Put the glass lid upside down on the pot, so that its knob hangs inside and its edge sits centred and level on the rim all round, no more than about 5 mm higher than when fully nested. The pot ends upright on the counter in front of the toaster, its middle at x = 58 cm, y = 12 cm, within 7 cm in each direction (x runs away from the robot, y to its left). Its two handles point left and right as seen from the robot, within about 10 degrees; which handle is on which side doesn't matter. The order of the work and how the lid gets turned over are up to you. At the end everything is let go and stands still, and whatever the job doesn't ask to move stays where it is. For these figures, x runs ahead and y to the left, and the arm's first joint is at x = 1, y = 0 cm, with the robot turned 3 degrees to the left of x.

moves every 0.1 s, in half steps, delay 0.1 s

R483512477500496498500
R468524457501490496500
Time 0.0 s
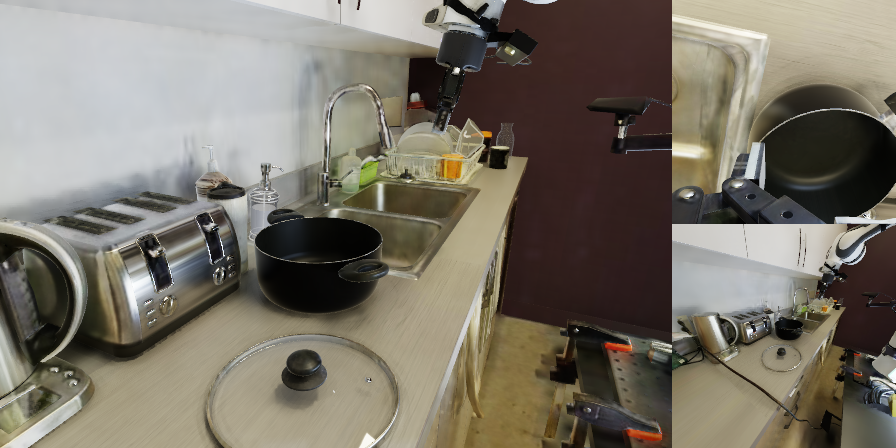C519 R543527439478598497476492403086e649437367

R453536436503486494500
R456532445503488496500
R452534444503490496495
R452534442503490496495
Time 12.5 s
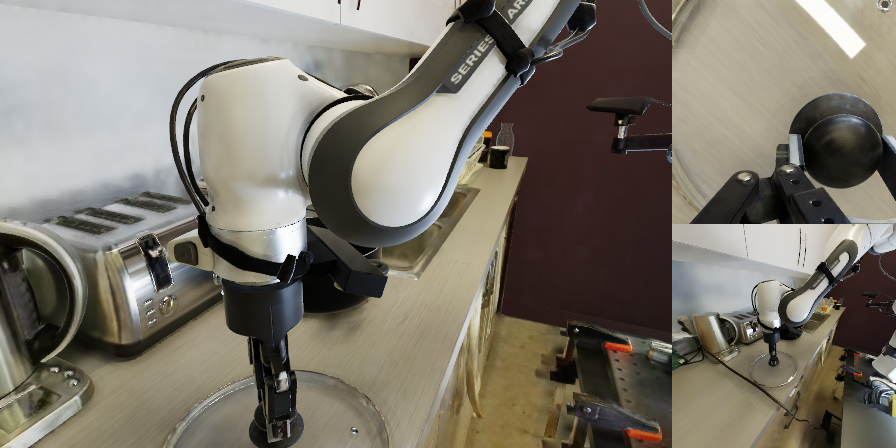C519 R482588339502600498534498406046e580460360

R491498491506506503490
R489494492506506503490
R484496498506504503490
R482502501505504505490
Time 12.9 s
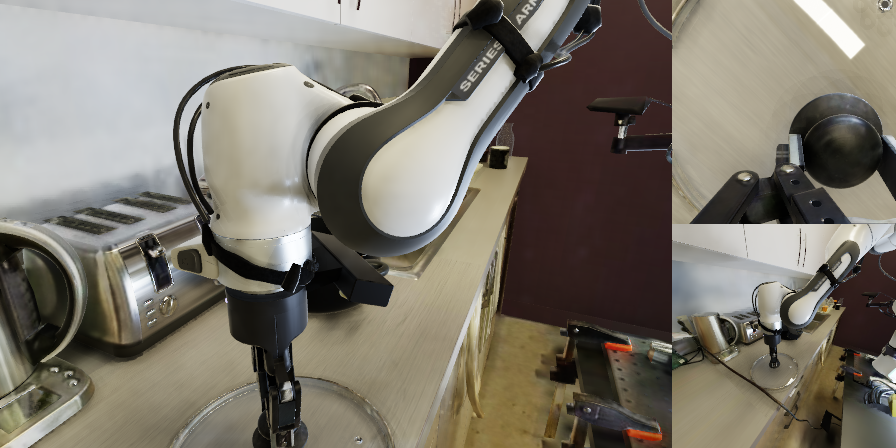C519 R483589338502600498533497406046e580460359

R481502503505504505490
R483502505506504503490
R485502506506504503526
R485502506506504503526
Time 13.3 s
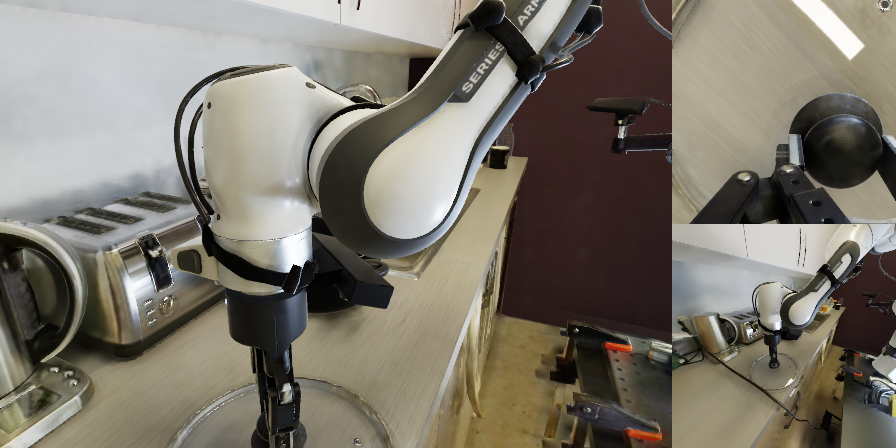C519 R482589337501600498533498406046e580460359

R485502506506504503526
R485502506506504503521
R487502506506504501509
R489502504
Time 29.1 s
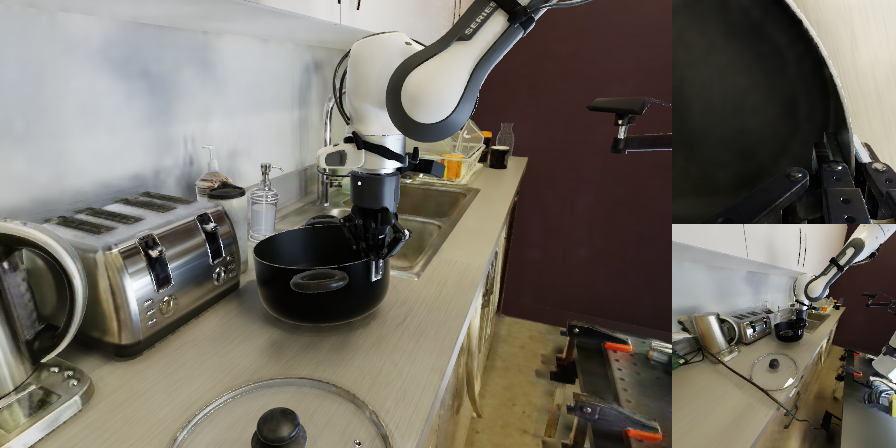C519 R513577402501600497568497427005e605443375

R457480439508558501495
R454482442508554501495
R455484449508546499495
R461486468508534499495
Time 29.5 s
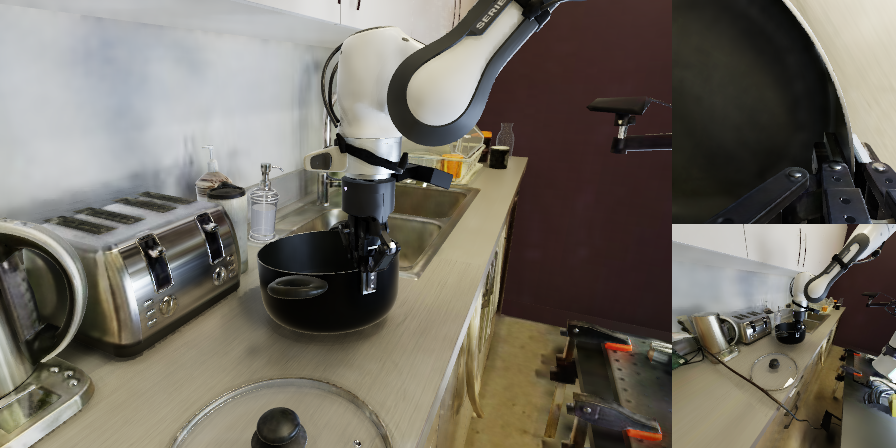C519 R509577391500600496545497411005e605443373

R465496478508524499495
R467504489508518499495
R469508493508514499495
R470514497508510499495
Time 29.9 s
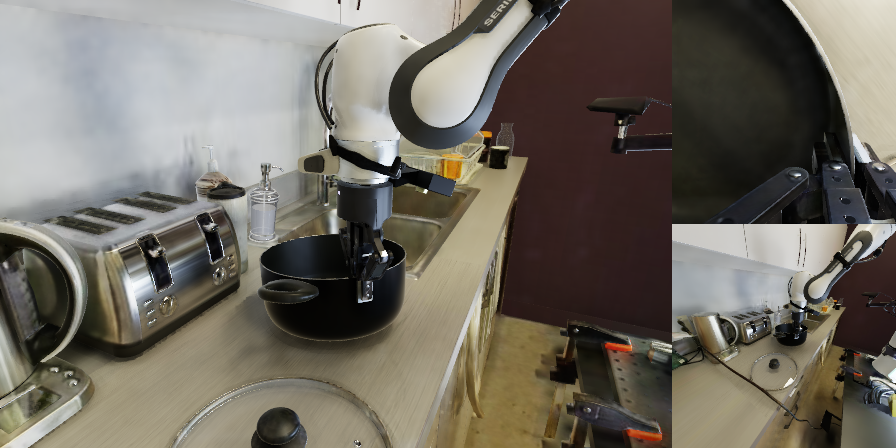C519 R508577385500600496535496406005e604444371

R471520502508506501495
R473522504508504501495
R475524504508504501495
R476520508508504501495
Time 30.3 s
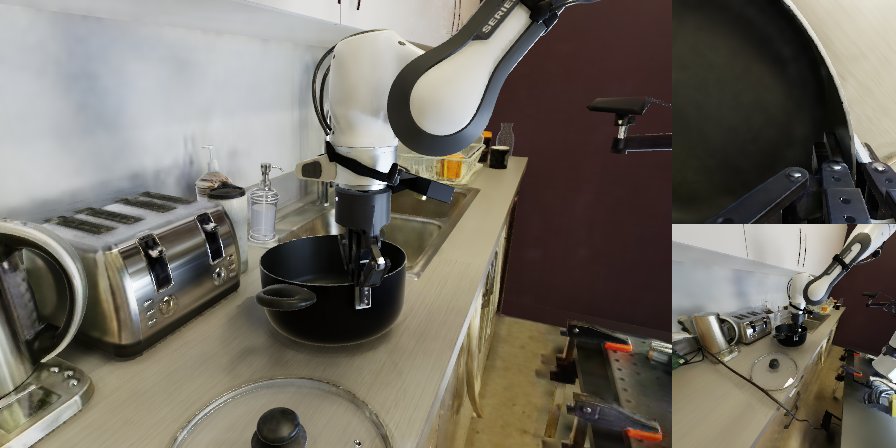C519 R507579384500600496533496406005e603444371

R476520508508504501495
R478520511508504501495
R480518511508504499495
R480518511508504499495
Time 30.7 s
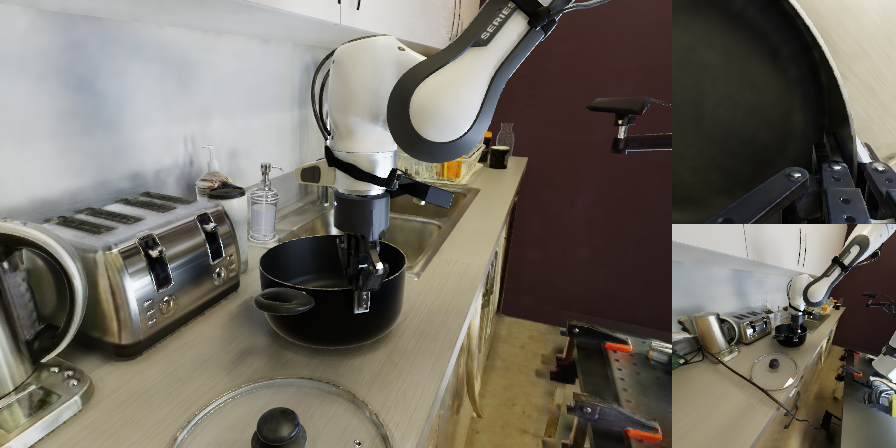C519 R507580384500600496533497406005e602445371

R480516511508504499531
R480516511508504499531
R482516511508504499531
R480514511508504499520
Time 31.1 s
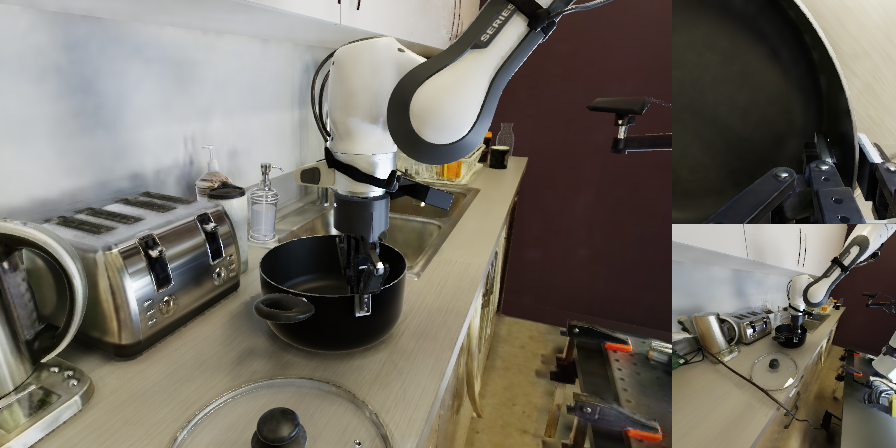C519 R507580384500600497532497405022e601445371

R480512509506502501508
R485508508
R491504505
R497498504
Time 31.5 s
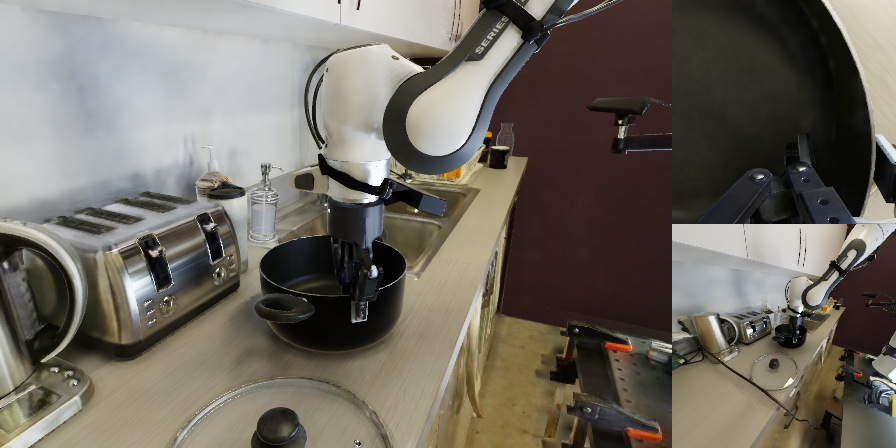C519 R505582385500600499531499405036e599446371

R500496502
R502494500
R504496501
R506496499
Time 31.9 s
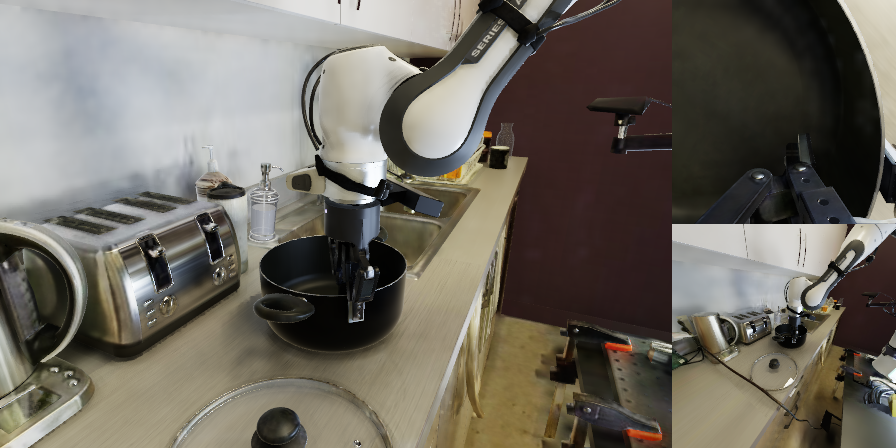C519 R504582385500600500531500405036e598446371

R506496499
R506496499
R506496499
R506496499
R506496499
R506496499
R506496499
R506496499
R506496499
R506498499
R504498499
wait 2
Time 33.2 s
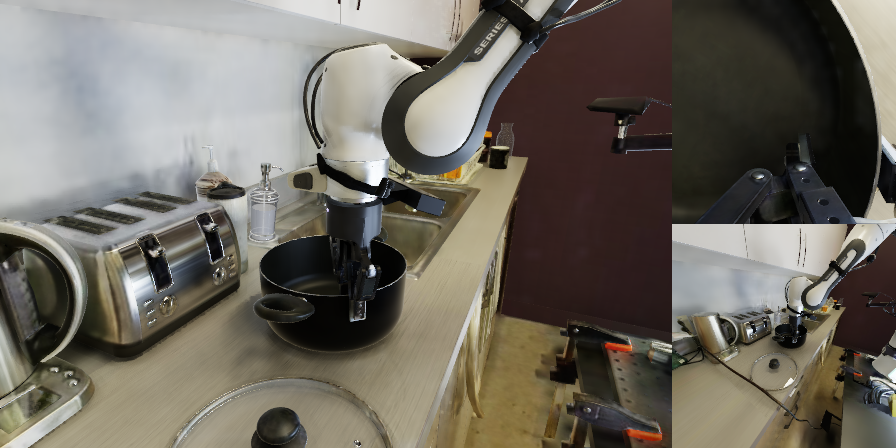C519 R504582385499600500531500405036e599446371

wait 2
R500458500
R500416500
R494390487
R484380473
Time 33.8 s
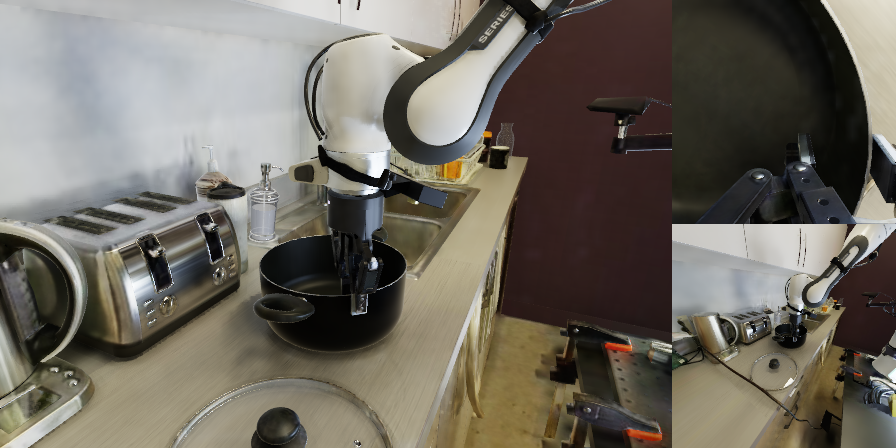C519 R505577385500600500531500405036e602445371

R472410447500500500513
R461446425500502498513
R457480423500502498512
R450500417501502496511
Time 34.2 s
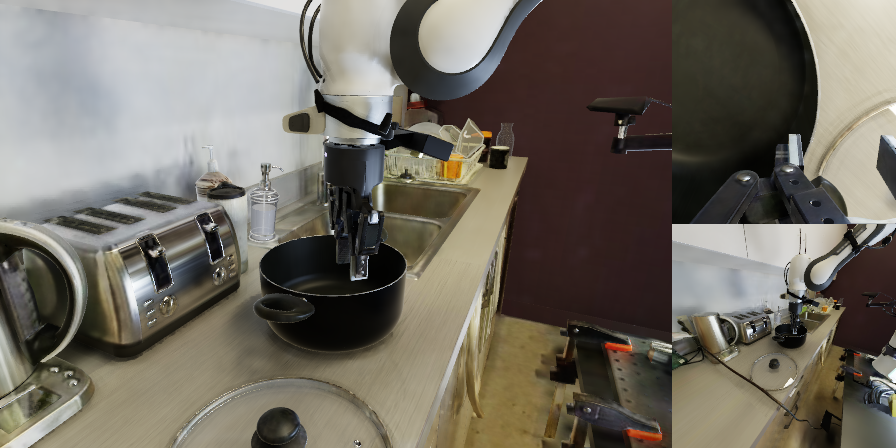C519 R503563378499600499532500405048e609441369

R444508418503502496510
R440514420503502496510
R434520415501502496511
R433524413501502496510
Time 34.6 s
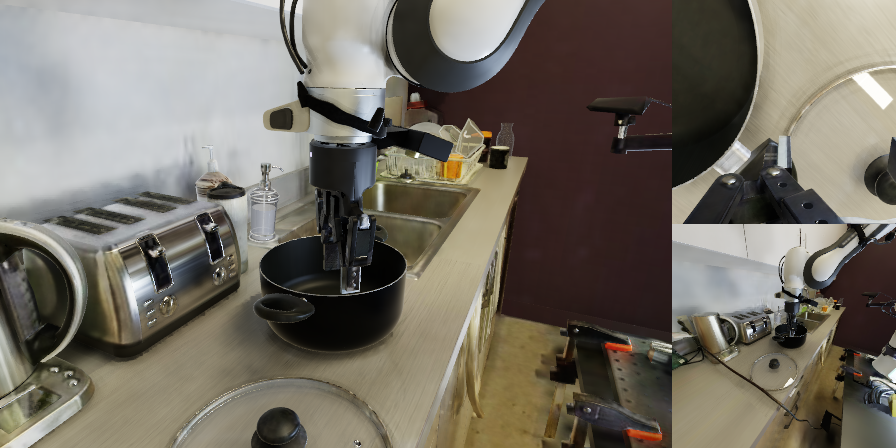C519 R499561365499600500532500405058e607442367

R432526417501502496510
R432536419
R435546423
R438552428
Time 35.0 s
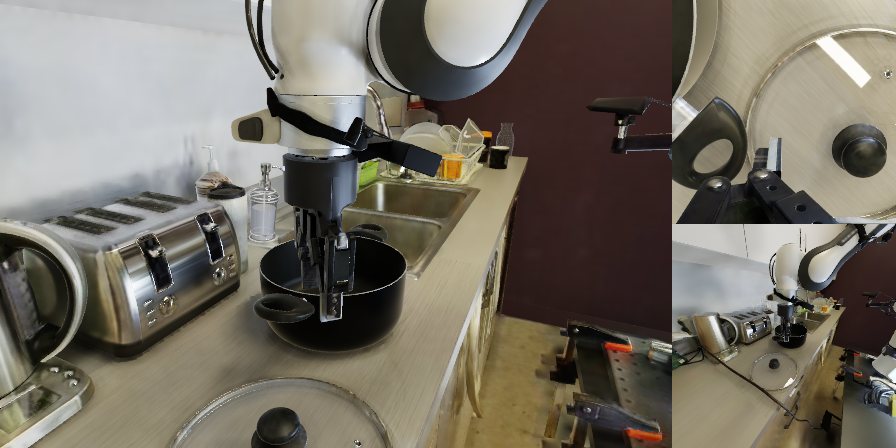C519 R493563353499600500532500405068e601445364

R449546450
R452546456
R455542465
R457540465
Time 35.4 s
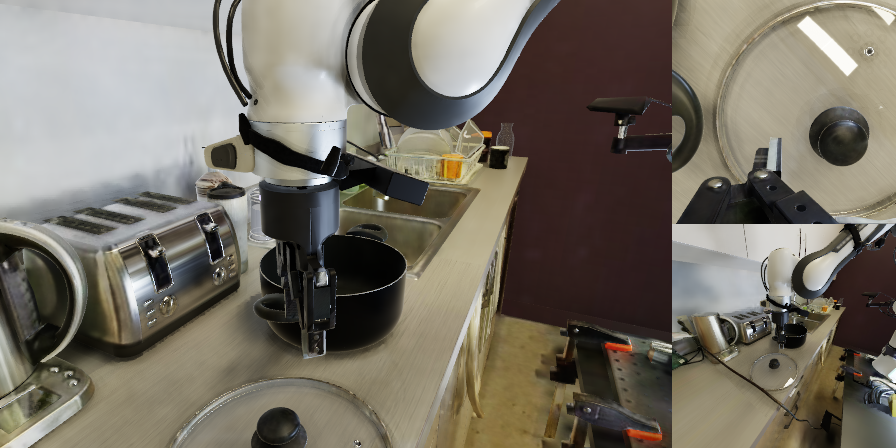C519 R489567345500600500532500405068e595448362

R459538465
R461538468
R462536472
R464534474
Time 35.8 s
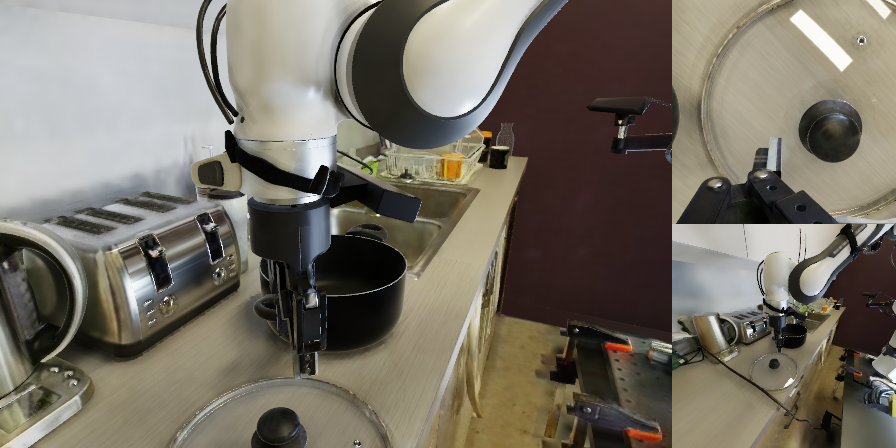C519 R488570342501600500532500405068e592450361

R463532476
R463532476
R463530476
R465528480
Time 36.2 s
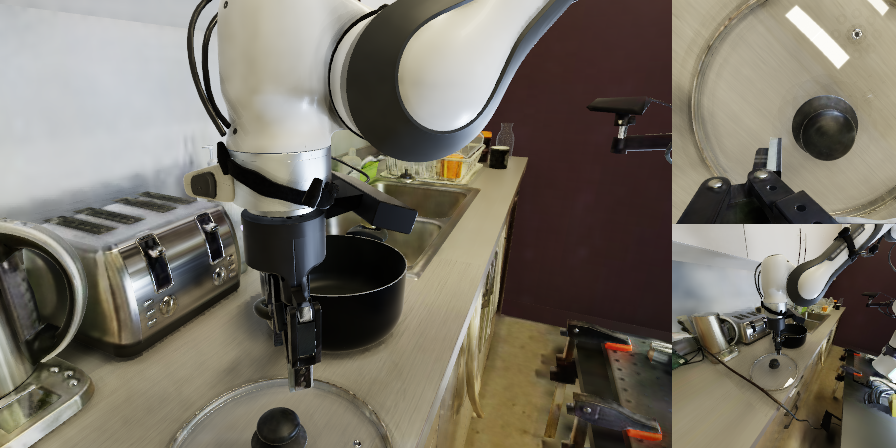C519 R487572340501600500532500405068e590451360

R466524485
R470522487
R470520487
R472520487
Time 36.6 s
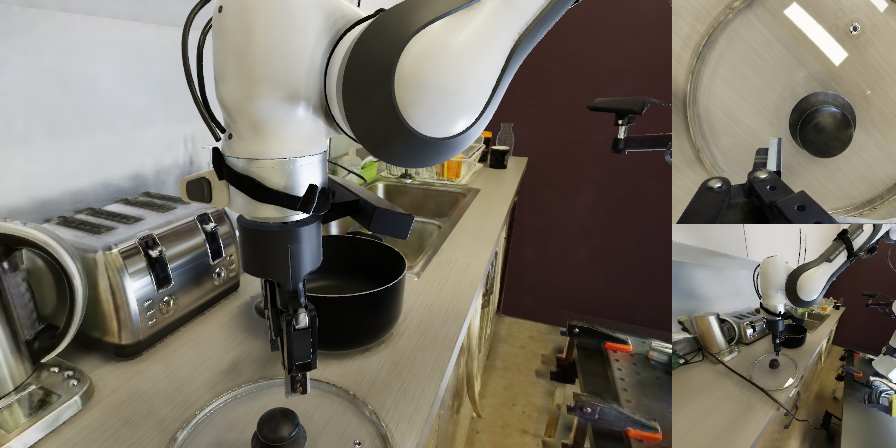C519 R486573339501600500532500405068e589452360

R472520487
R475520490
R481518493
R488510498
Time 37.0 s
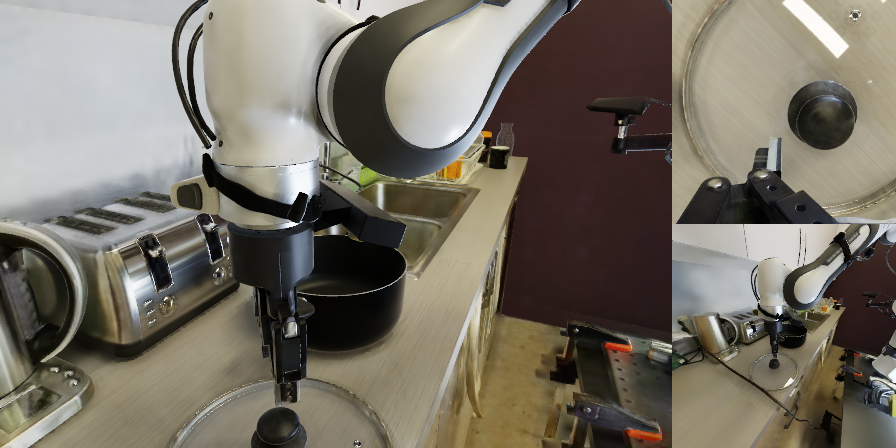C519 R484575338500600500531500405068e587454360

R496502501
R502494502
R506492503
R508492503
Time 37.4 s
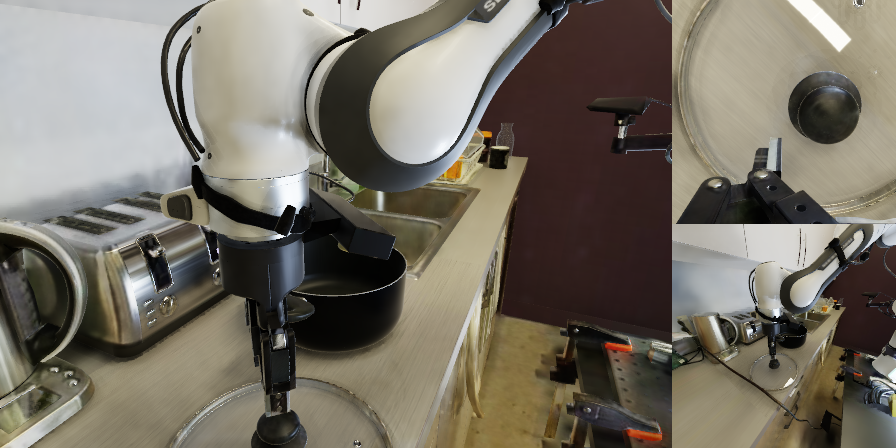C519 R482576337500600500531500405068e585455359

R508494503
R508494503
R508494503
R508494503
R508494501
R510496502
R510498502
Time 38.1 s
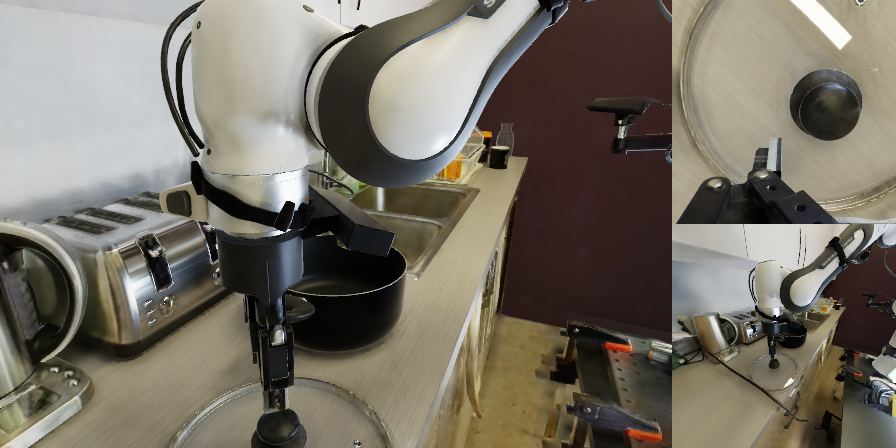C519 R481576338500600500531500405068e586455359

R510500502
R508502501
R506502501
hold
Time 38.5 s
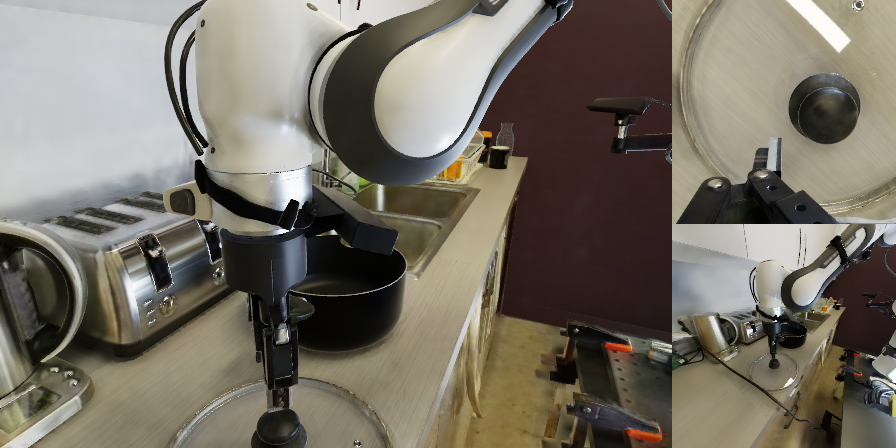C519 R482575338500600500531500405068e586455360

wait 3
R498522500
R498540500
R498552500
R492548499
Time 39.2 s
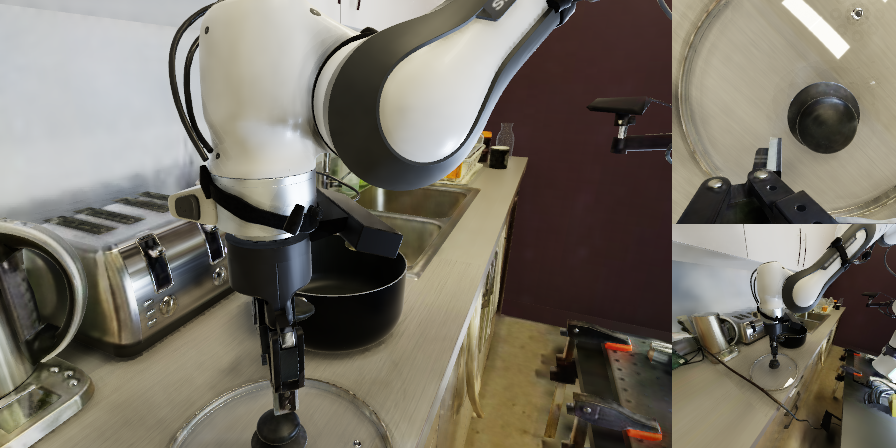C519 R484577338501600500531500405068e586455360

R486550498
R482548497
R480546497
R480544497
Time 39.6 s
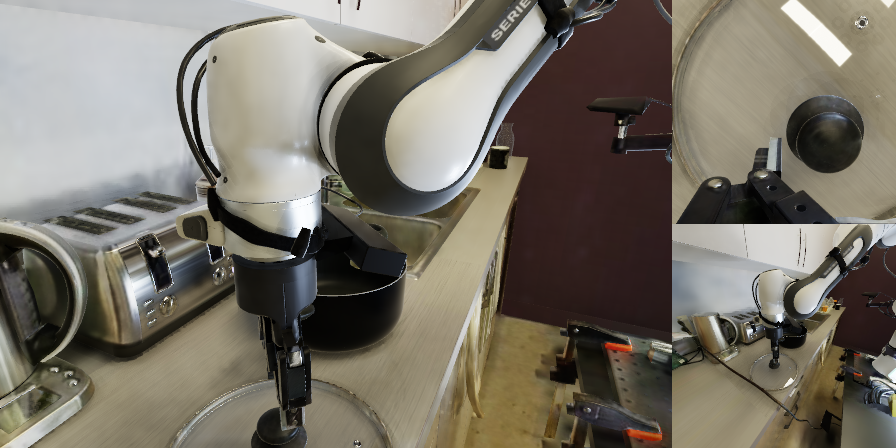C519 R485582338502600500532500405068e585456359

R480542497
R480540497
R480540499
R482538499
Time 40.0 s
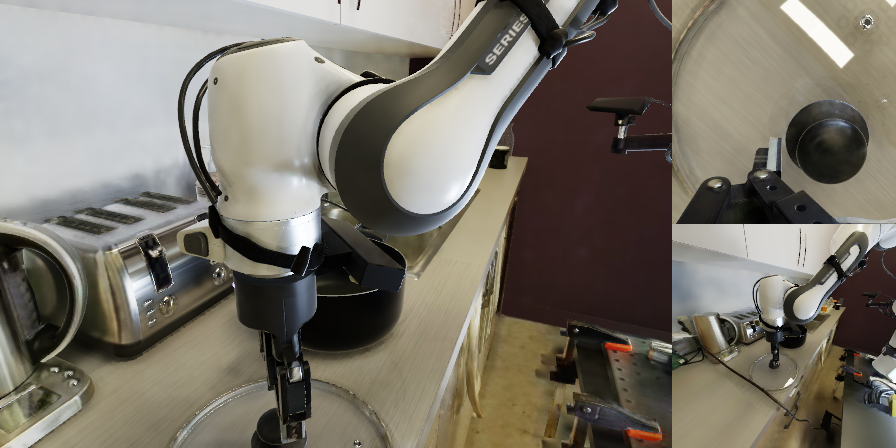C519 R485585338502600500532499405068e583457359

R482532499
R482526499
R482522499
R482520499
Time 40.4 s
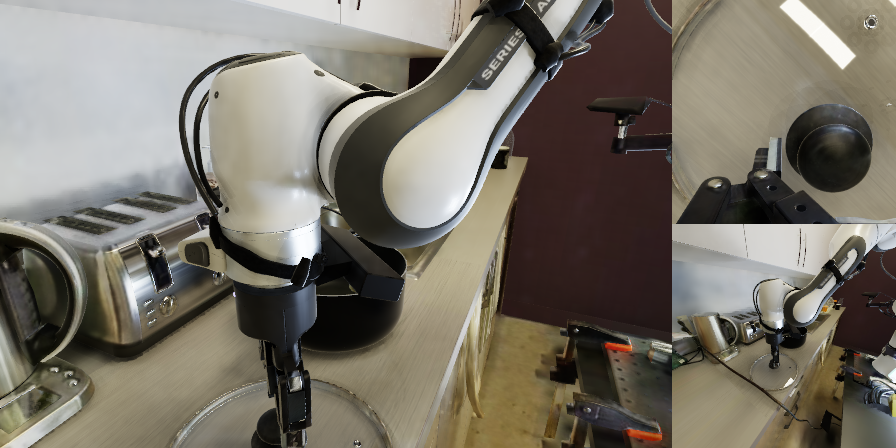C519 R485587338502600500532499405068e582458359

R484518500
R486514500
R488506500
R490500500
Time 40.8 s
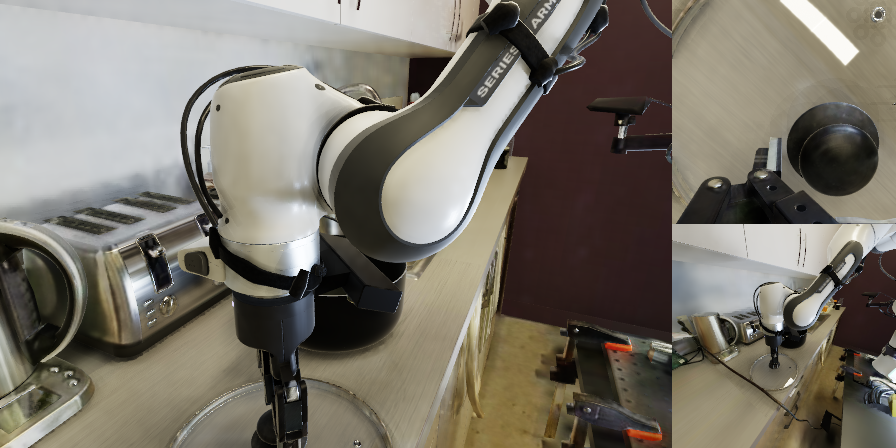C519 R484590338501600500531499405068e581459359

R492496501
R496496499
hold
R504498499
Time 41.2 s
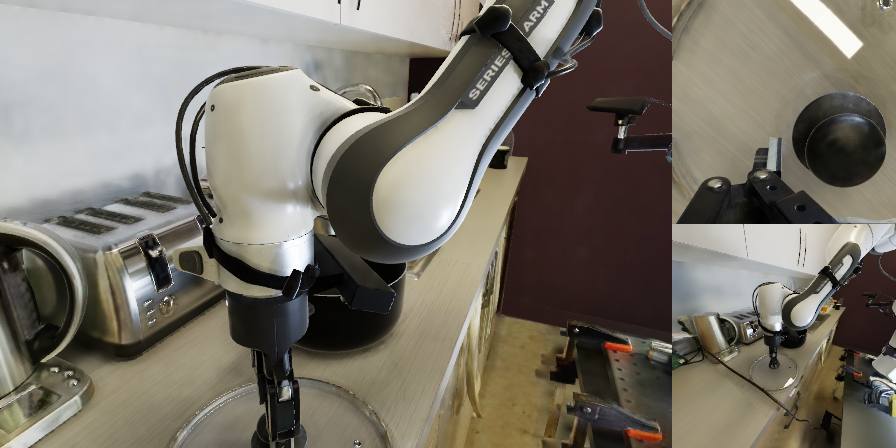C519 R482590338500600500531500405068e580460359

R504500499
R504500499
R504500501
R504500501
hold
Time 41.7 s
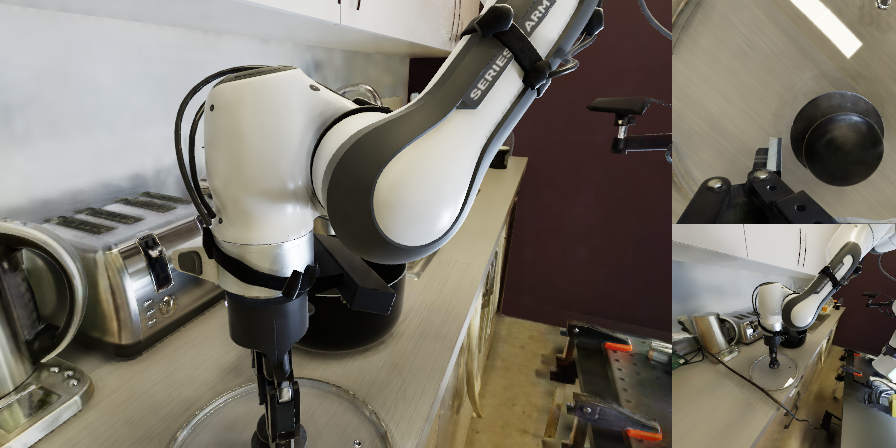C519 R482590338500600500531500405068e580460359

hold
hold
hold
hold
R500498500500500500460
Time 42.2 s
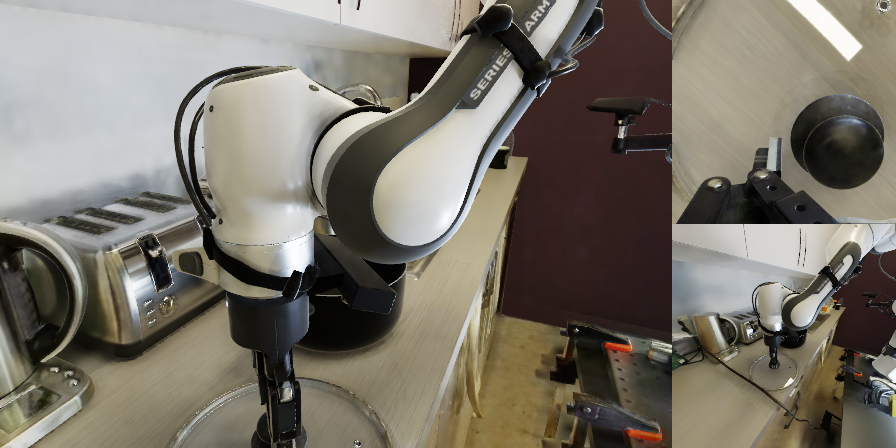C519 R483590338500600500531500405068e580460359

R500498500500500500460
R500500500500500500460
R500500500500500500460
R502500500500500502460
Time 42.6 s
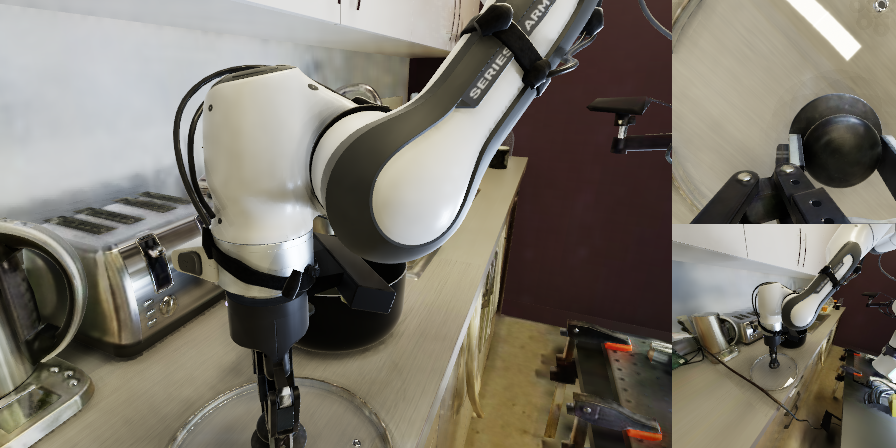C519 R483589338500600500531500405046e580460359

R502500500500500502460
R502500500500500502460
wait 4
R506478489
R510454475
R514422464
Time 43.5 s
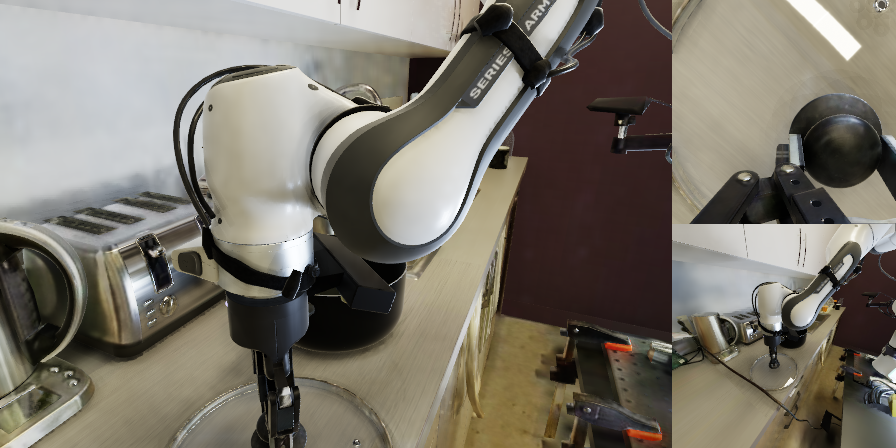C519 R483589337500600500531500405046e581459359

R517390458
R517354466
R518330476
R517326497
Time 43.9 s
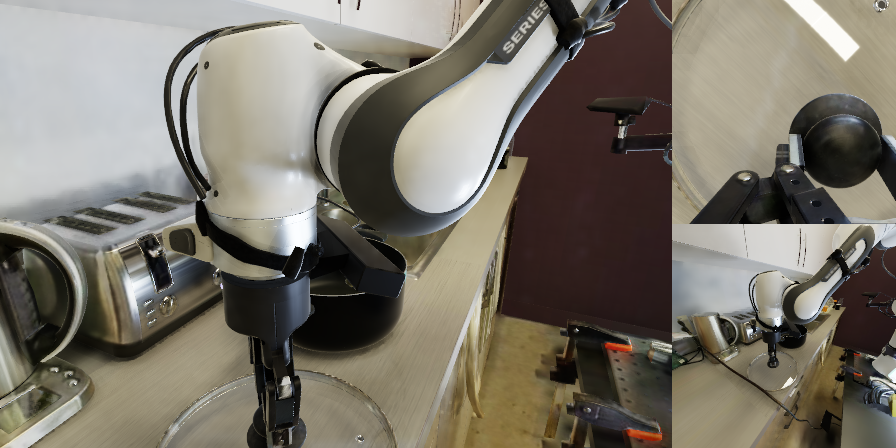C519 R483580332499600501531501405046e585456357

R515332510
R515362537
R517392557
R514428555
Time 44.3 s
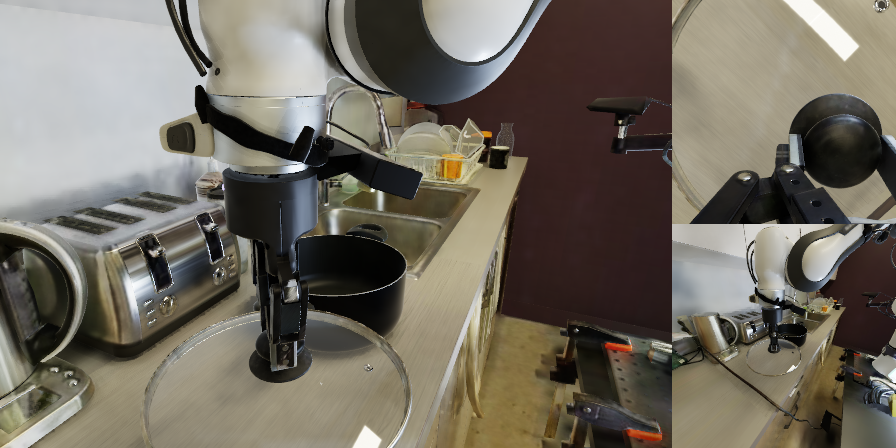C519 R485560334499600502530502405046e594449359

R518454568494496497490
R523470574494496497490
R530474580492496497490
R533472586492496497490
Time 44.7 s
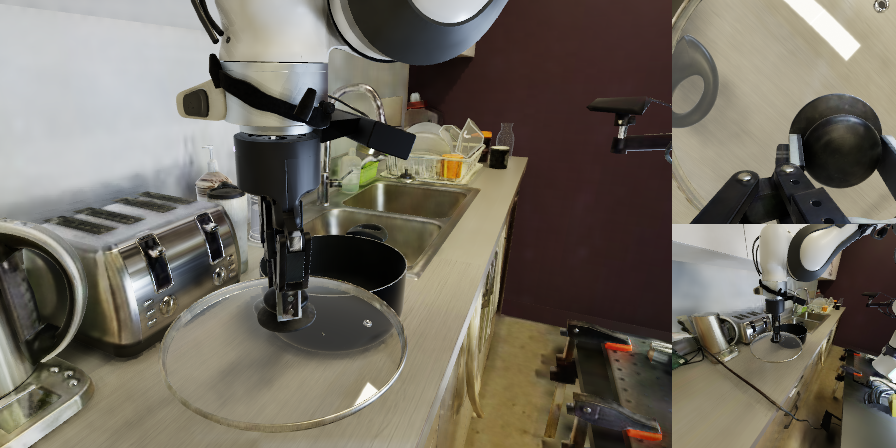C519 R485556346499600503529503404046e597447362

R533468586492494499490
R532466584492494501490
R530466582490496500490
R528468581490496502490
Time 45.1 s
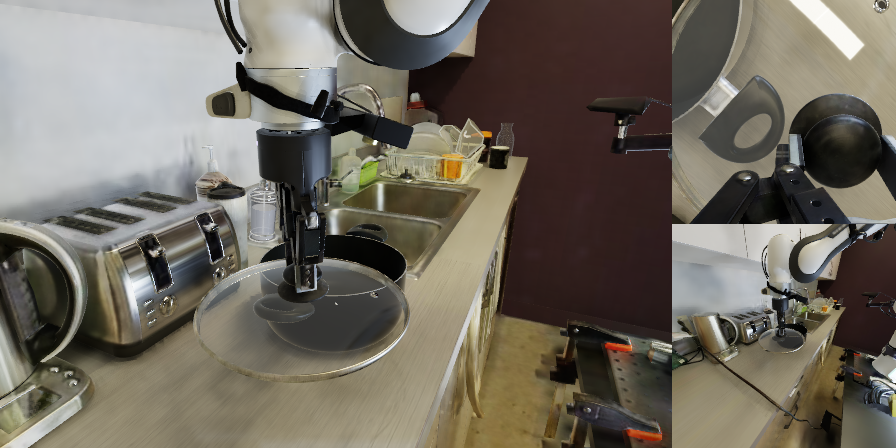C519 R489556361501600504530504405046e599446365

R526470579490496502490
R524474579489496504490
R524478579491496505490
R521480570491494505490
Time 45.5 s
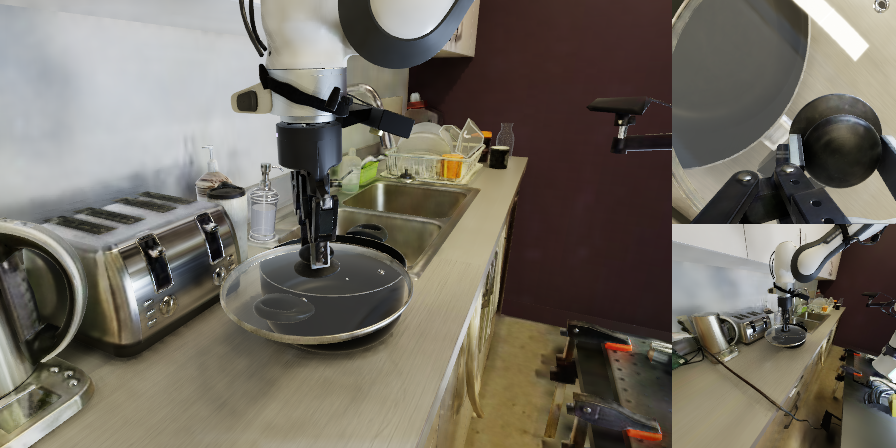C519 R492556376502600504529503404046e601445368

R520486570491494505490
R518488566491494505490
R515488557491496507490
R509484536491496507490
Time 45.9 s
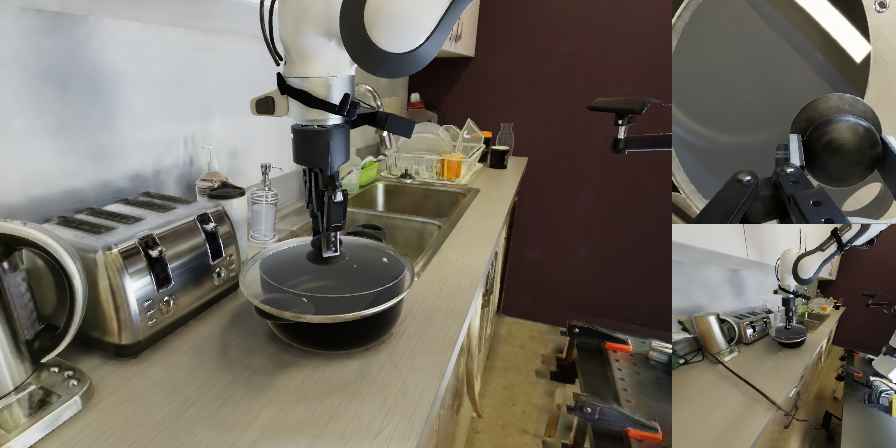C519 R495558389503600504530503405046e602444370

R506484525491496507490
R503482519491496505490
R503482517491496505490
R501482516491496505490
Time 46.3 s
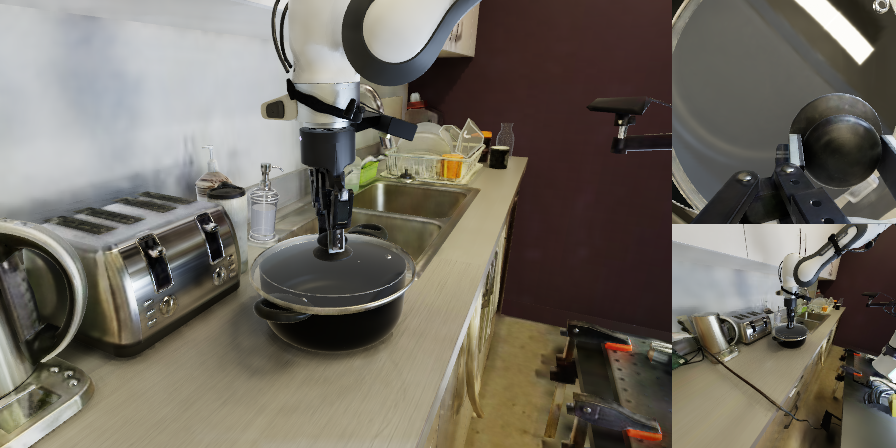C519 R497560395503600504529503404046e602444372

R500484514491496507490
R498484512491496507490
R496486512491496507490
R498486510491496505490
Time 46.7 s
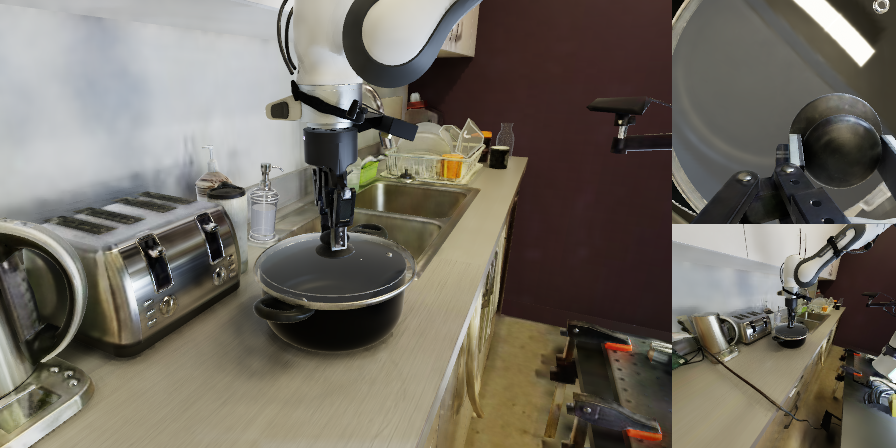C519 R497560399502600504529503404046e603444373

R498486512491494505490
R497486508491494505490
R496486501491496505490
R494486497491496505490
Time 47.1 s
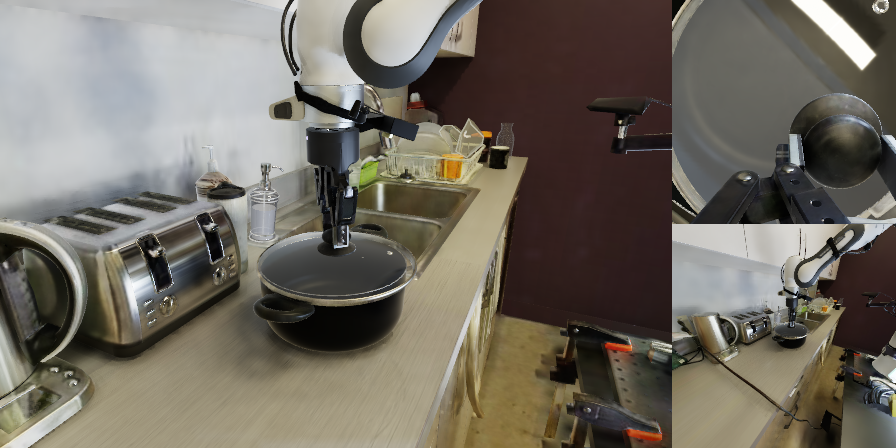C519 R498560401502600503530503405046e603444373

R493484493491496505490
R491484493493496505490
R491484493493496505490
R493484495493496505490
